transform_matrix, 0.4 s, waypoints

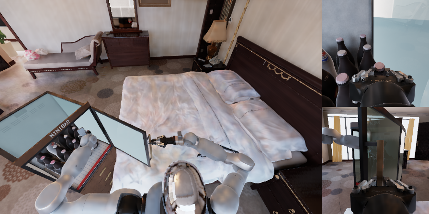R 385 153 419, -3 99 -14, 100 3 0, 17. L 526 753 314, 58 61 -54, 73 -69 0, 24. Camera -68 73 1261, 70 0 -72, 1 -100 1
right matrix: -0.004 1.000 -0.026 0.385 0.139 0.026 0.990 0.153 0.990 0.000 -0.139 0.419; gripper: 0.017
left matrix: 0.367 0.726 0.582 0.526 0.390 -0.688 0.612 0.753 0.845 0.003 -0.535 0.314; gripper: 0.024

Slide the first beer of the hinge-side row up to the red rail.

right matrix: -0.006 1.000 -0.011 0.391 0.140 0.012 0.990 0.149 0.990 0.005 -0.140 0.420; gripper: 0.000
left matrix: 0.380 0.720 0.581 0.514 0.393 -0.694 0.603 0.722 0.837 0.000 -0.547 0.314; gripper: 0.000
